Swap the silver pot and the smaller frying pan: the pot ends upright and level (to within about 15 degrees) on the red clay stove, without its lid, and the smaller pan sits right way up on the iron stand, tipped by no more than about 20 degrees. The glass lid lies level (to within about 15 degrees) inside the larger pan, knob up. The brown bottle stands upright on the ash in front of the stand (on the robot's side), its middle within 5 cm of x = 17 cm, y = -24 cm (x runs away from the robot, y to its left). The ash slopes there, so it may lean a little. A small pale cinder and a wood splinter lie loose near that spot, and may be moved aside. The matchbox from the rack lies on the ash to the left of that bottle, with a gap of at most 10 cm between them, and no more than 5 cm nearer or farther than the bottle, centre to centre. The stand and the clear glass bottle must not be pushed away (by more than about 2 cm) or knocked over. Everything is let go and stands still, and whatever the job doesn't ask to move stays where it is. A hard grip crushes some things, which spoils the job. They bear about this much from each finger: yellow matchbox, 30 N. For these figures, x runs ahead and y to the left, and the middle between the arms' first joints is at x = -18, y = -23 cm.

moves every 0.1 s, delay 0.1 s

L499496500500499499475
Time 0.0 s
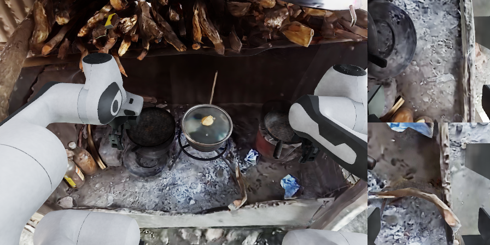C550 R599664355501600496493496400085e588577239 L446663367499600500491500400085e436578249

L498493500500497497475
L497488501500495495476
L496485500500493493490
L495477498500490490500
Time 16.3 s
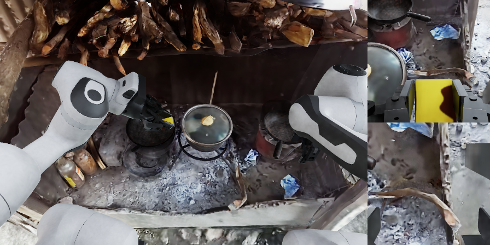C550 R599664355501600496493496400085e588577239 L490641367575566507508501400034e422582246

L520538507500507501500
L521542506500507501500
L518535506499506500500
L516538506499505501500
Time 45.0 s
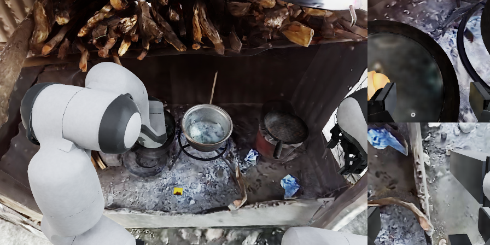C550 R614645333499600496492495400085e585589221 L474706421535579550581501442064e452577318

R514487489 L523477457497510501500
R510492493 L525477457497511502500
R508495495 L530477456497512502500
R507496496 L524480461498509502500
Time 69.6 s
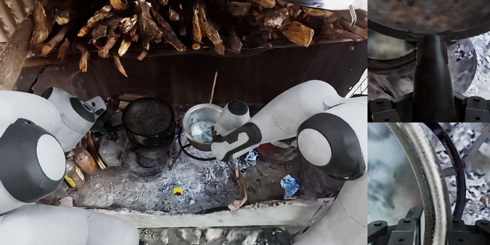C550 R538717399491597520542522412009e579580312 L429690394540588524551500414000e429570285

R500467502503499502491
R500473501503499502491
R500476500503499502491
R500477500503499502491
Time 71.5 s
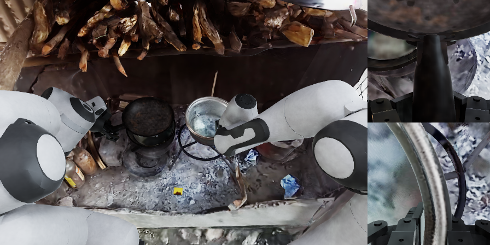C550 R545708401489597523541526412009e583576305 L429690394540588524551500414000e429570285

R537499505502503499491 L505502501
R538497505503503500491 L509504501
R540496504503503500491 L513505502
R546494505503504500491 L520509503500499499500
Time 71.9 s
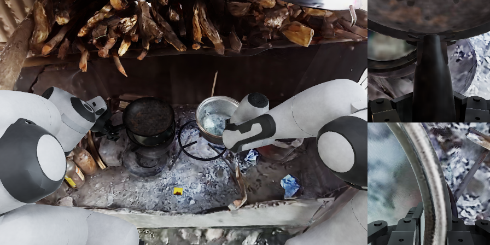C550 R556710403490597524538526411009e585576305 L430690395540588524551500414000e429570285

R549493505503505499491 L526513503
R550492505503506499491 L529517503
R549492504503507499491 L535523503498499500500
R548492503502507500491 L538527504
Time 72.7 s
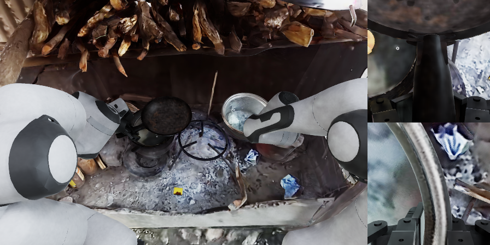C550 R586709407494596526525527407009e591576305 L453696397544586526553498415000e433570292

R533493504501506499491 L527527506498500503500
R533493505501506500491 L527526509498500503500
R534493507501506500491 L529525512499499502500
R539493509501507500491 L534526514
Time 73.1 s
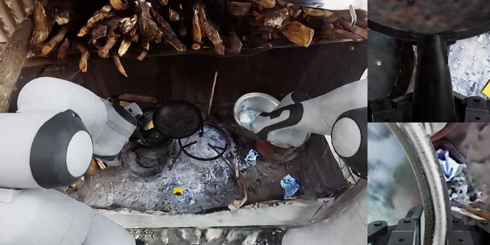C550 R597709407496596527519527406009e594576305 L464701397545586525553497415000e438571298

R532494508501506500491 L527524512
R535495509501506500491 L529526512499500503500
R536497510500506500491 L530527513
R540498511500507500491 L535528514499499502500
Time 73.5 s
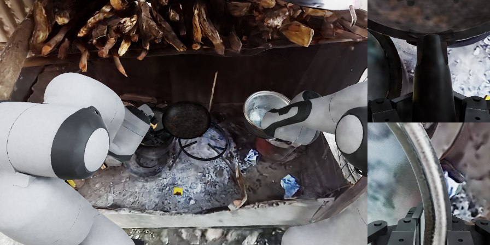C550 R608708408498596529513529405009e596576305 L475705399546585525554496416000e443572304

R533499510500506500491 L527526512
R536501512500506500491 L528528512
R539503513499507501491 L530529513500500502500
R537504514499507501491 L528528512
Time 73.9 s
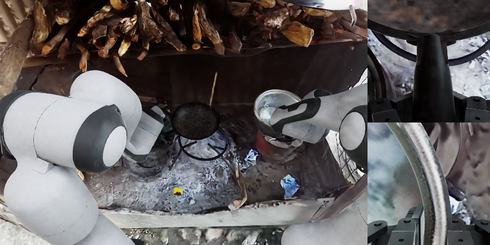C550 R619706409500596529506529404009e598576305 L486709400547585525554495416000e450574310

R537509514499506500491 L525531512
R536513514500506500491 L521534511500500503500
R527520512499504500491 L514537510500500504500
R519524511500503500491 L509539509500500504500
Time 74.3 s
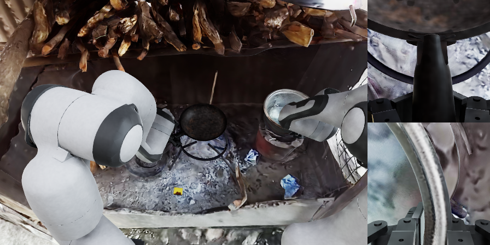C550 R630708410502596528500528404009e601578308 L495715402548584525554494416000e456577316

R511526511 L503538508500500504500
R506525511 L499535507500500504500
R503522511 L496531506500500504500
R502515511 L496524505500500503500
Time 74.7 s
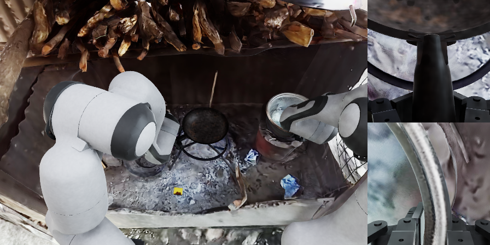C550 R632715410502596527499527404009e603580312 L496722402547585525554495416000e460580321

R502511510 L496521505
R502509510 L497520504
R502510510 L497521504
R502511509 L497522503
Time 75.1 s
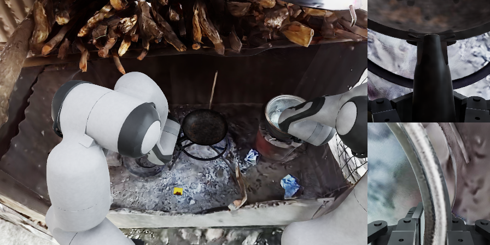C550 R632717410502596527499527404009e604582315 L496725403546585526555495416000e462582323

R503513509 L497523503
R503512509 L497521502
R503509509 L497518503
R503506509 L497515503
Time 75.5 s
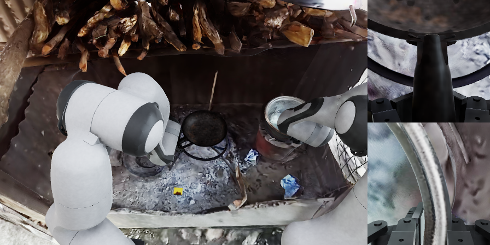C550 R632720410502596527499527404009e604583316 L496727403546585526555496416000e463583325

R502504509 L498513503
R502503509 L498512502
R502503509 L497512502
R502503508 L497512501
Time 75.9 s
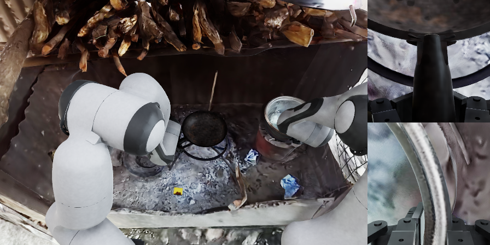C550 R632720411502596528499528404009e605583317 L496728403546585526555496416000e464584326

R501504505 L498509501
R501503503 L498505502
L499501502
L498499501
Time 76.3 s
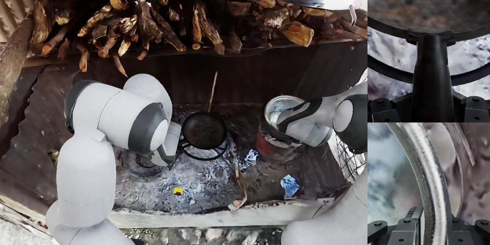C550 R632721413502596529499529404009e605584318 L496731404545586525554496416000e465585327

R500498499
R499498499
R499498499
R499498499500500500540 L498499499499499500540
R499498498500500500540 L499499499499499500540
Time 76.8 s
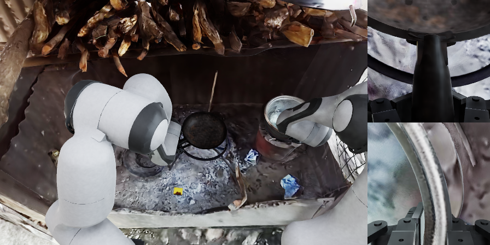C550 R632721413502596529499529404009e605585318 L496731404545586525554496416001e465585327

R500498498500500500540 L499499499499500500540
R498502494498500501539 L500500498499500500540
R496506490496500501527 L501500497499500500536
R496509489496500502515 L501501496499500501524
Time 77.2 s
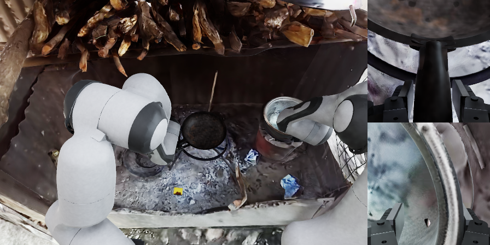C550 R633719415503595531499531405058e605584318 L495731405545585526555496416047e465585327

R497508490496500501500 L500501496499500501513
R498506492 L500501496
R499504494 L500501496
R500502497 L500501496
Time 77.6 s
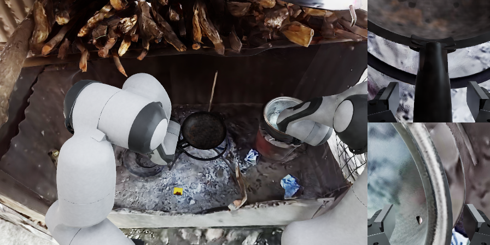C550 R632720413502596528499528404060e605584318 L495731405545585526555496416060e465585327

L500501496
L499501496
L498501496
L498501497
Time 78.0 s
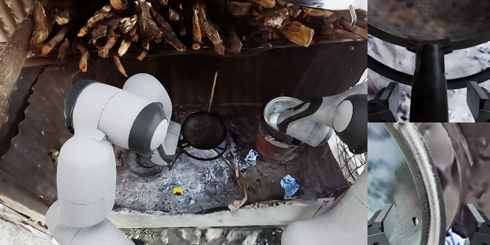C550 R632721412502596528499528404060e605584318 L496731404545586525555495416060e465585327

L498500498
R500492498 L495491497
R501485496 L491483495
R501473492 L485471491
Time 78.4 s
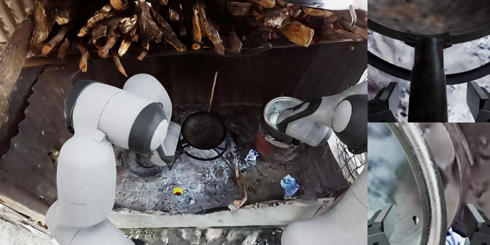C550 R632720412502596528498528404060e604583317 L495731403544587524554496416060e464584326

R500463488 L479460487
R499458484 L469459482500501500494
R497458481499500500500 L462462478498502501494
R497466481 L466471479498501501494
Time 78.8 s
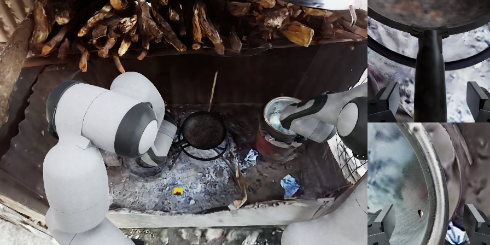C550 R632710410502596528498528404060e602579310 L488722400542588522553496415054e458579320

R497471481498501500500 L464480477497502502500
R498475481 L462486475496503503500
R498476481497501500500 L459490474495503504500
R499482484 L468492480496502502500
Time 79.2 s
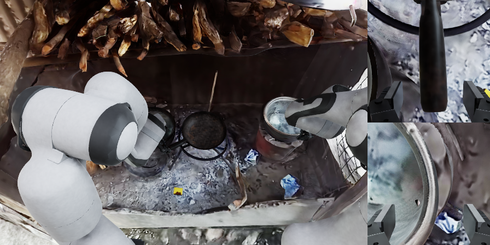C550 R632702406502597526497526403060e600575302 L476718394537591517551496414053e451575312

R499482484497501500500 L468491480496502501500
R499481482497502500500 L467490478496503502500
R498479480496502500500 L463490476495503502500
R498482484 L471490480496502500500
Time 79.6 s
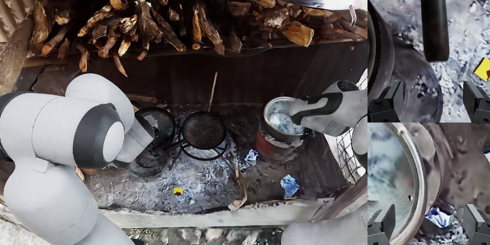C550 R632697402501598522495522403060e599573296 L465717389531594512548496413053e445573308

R498480483497501500500 L469489480496502501500
R498480482497501500500 L466489480495503503500
R499478480496502500500 L460489479494503504500
R500482484 L469490484495502502500
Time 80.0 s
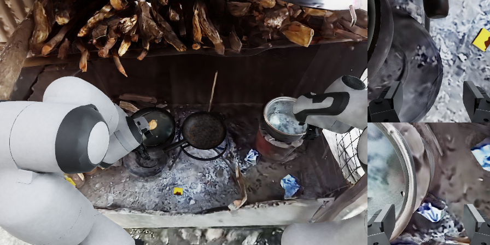C550 R631691398500598518493518402060e597572291 L455716384525597507545494411053e440571303

R500488489 L466489486496501503500
R501494493 L463490487495502506500
R501499495 L457490487494502508500
R501500496 L466491490495501505500
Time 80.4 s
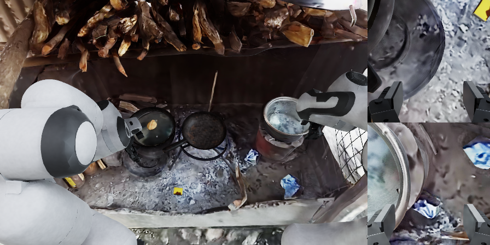C550 R630688395500599517492517402060e596571287 L443714381517599502543494410053e436571299

R501500497 L464490493495501507500
R501498499 L460490496495501509500
R501498500 L454489498494501512500
R501498500 L465490501495500508500
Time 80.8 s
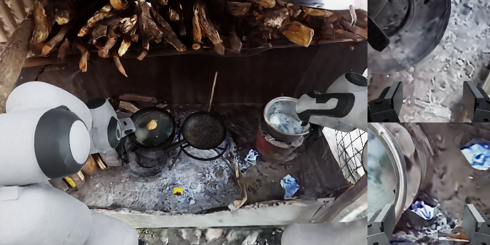C550 R631688395501599517492517402060e596571287 L432713379506600498542495409053e434570297

L463489504495500510500
L460490507494501512500
L457490508494501514500
L453491512493501516500
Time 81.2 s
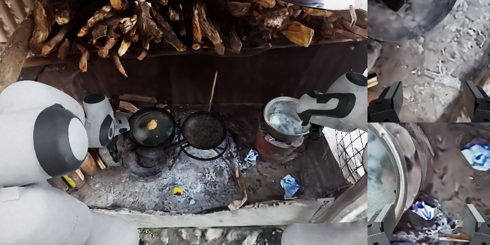C550 R631688394501599517492517402060e596571286 L421711380494600495541498409053e434570297

L450493515493500518500
L454496516493500517500
L452499518492500517500
L450501519491500519500
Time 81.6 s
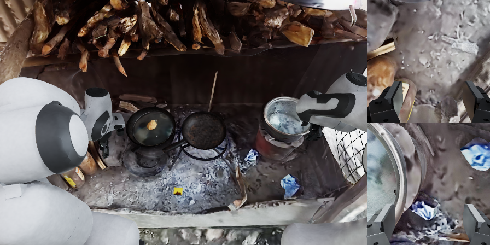C550 R631688394501599517492517402060e596571286 L409707384477597493540503408053e434571299

L453502519492499518500
L452502520492499518500
L452502520492499518500
L453501518492499517500
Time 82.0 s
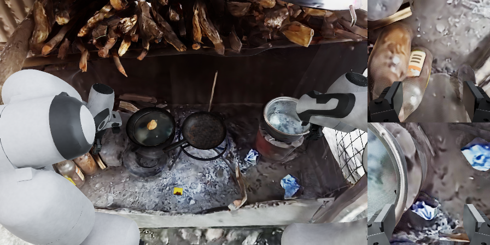C550 R631688395501599517492517402060e596571286 L397706388460591490538506408053e435572306

L463502514493499513500
L467502512494499511500
L469502510495499510500
L470501508495498510500
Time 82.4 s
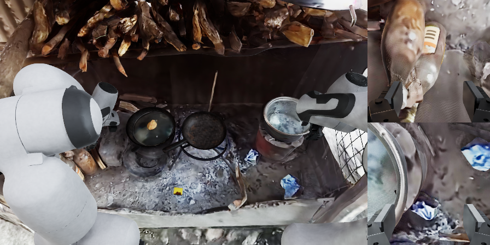C550 R631688395501599517492517402060e596571286 L390705392450585488536508407053e435574312

L471501507495498509500
L473501507495498508500
L475501506495498507500
L477502506495498506500
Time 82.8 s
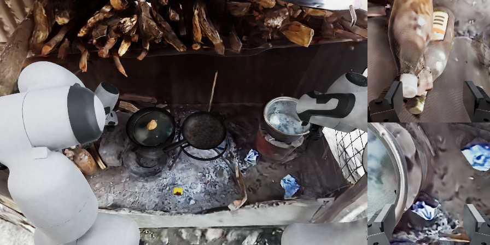C550 R631688395501599517492517402060e596571286 L386704394444582487535509407053e436575315

L477502505496498506500
L478502505496498507500
L480502504496498506500
L483502503496498504500
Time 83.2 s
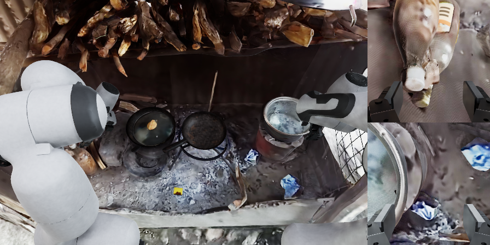C550 R631688395501599517492517402060e596571286 L383704395441580486535510407053e436575316

L485503502496498503500
L486502502496498503500
L487502501496498503500
L487502501496498503500
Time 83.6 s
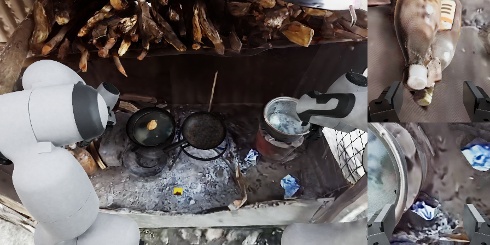C550 R631688395501599517492517402060e596571286 L382704395440579485535509407053e436576318

L489503502497498502500
L493503502
L496502501
hold
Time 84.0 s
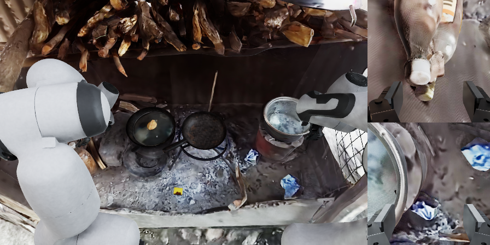C550 R631688395501599517492517402060e596571286 L379705396438577483536508407053e436577320

hold
L502498498
L502498498
L502498498
L502498498
L502498498
L502498498
L502498498
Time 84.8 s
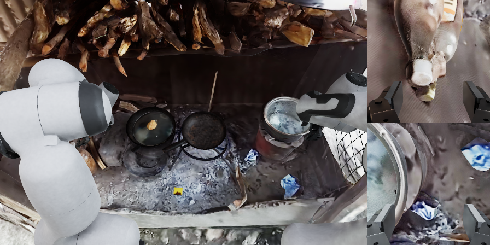C550 R631688395501599517492517402060e596571286 L379705396439577482536508407053e436577321

L502498498
L502498499
L502498499
L502499498
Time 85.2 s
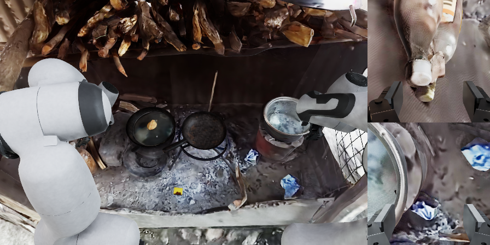C550 R631688395501599517492517402060e596571286 L379705396439577482536507407053e436577321

L501500498
L501501498
L501501497
L501501497
L501501498
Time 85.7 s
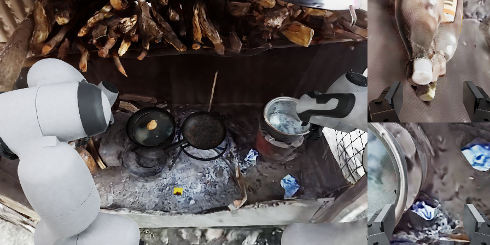C550 R631688395501599517492517402060e596571286 L379705396439577482536508407053e436577320

hold
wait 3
L495504506
L489507511
L482514512
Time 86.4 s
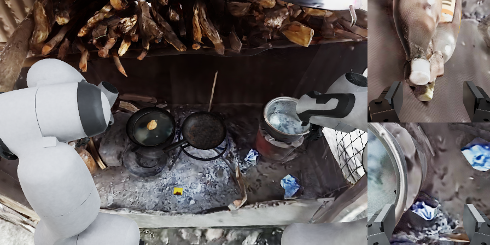C550 R631688395501599517492517402060e596571286 L379705395439577482537507407053e436577321

L477521514
L475528512
L473533511
L475534510
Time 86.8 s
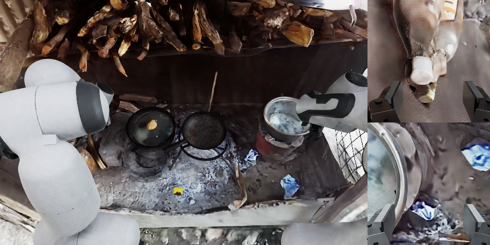C550 R631688395501599517492517402060e596571286 L374708395441579482538507408053e435578323

L476532510499502503500
L479527512500502503500
L481522512500503503500
L484519511500503503500
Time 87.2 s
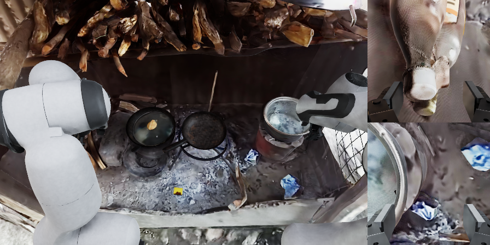C550 R631688395501599517492517402060e596571286 L371714394442579481538506408053e434581327

L486515511500502504500
L487511512500502504500
L488510513500503504500
L489509512500503504460
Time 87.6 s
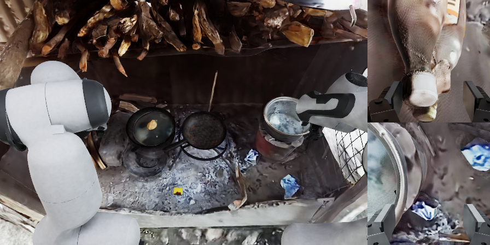C550 R631688395501599517492517402060e596571286 L370715394442579481539506408053e434582329

L489509512500503504460
L490510510500502503460
L494511505500500502461
L496514499499499501471
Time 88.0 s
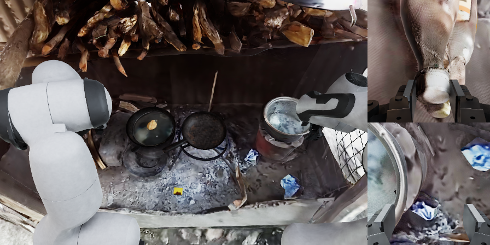C550 R631688395501599517492517402060e596571286 L368714398440578483536508407029e434582329

L498514498499499501471
L498514498499499501471
L498514498
L498514498
L498514498
L498514498
L501505498
L504496499
L508485499
L512474499
L511474499
L510475499
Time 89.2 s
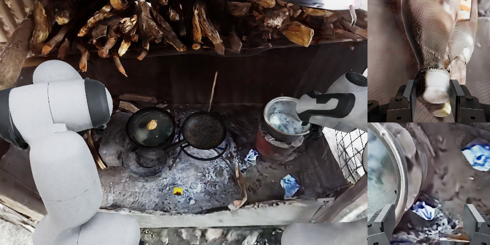C550 R631688395501599517492517402060e596571286 L369713398439577483535507407029e434582329

L508477498
L506480497
L505481496
L505482496
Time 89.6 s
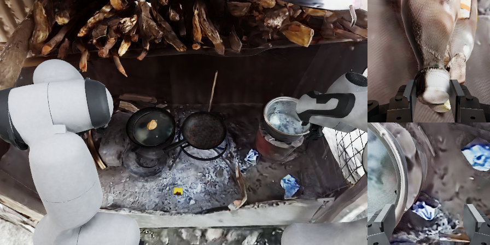C550 R631688395501599517492517402060e596571286 L369711398438577483535507407029e435581328

L506483497
L506488498
L504494497
L503500496
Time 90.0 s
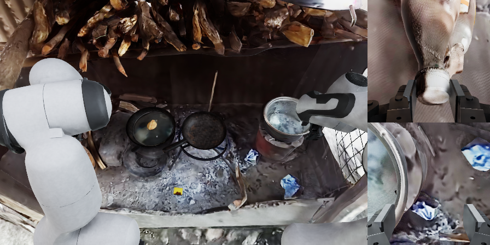C550 R631688395501599517492517402060e596571286 L370706398439577483537508407029e435580325

L501504496
L500505497
L499503500
L499502502
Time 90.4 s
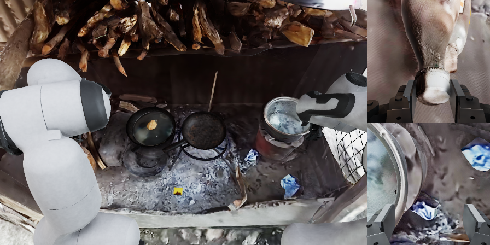C550 R631688395501599517492517402060e596571286 L371707396439577482537507407029e435579324

L498501503
L498501504
L504498499501502500490
L509495495
L520490486501504500490
L529485477501506500490
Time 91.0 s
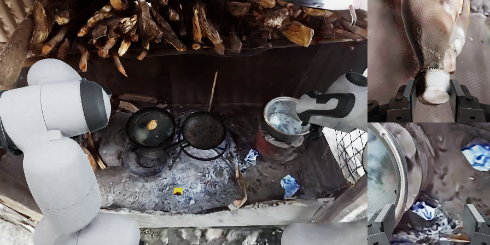C550 R631688395501599517492517402060e596571286 L373707396440578482536507407029e435578322

L526484477501506501490
L528480472501506502490
L529477470502506502490
L532476468502506503490
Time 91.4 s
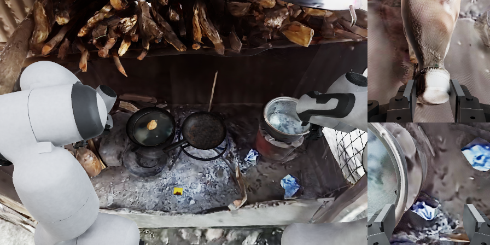C550 R631688395501599517492517402060e596571286 L381704390440578485530505405029e435575314

L526480474502504503490
L527479474503505503490
L528479474503505503490
L531477471503506504490
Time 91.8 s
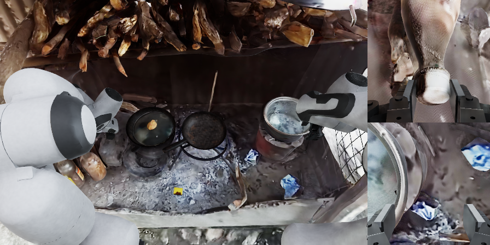C550 R631688395501599517492517402060e596571286 L390700382440579487526504403029e434571302

L525480476503505504490
L528479477504506504490
L530479477504506504490
L533478476504507504490
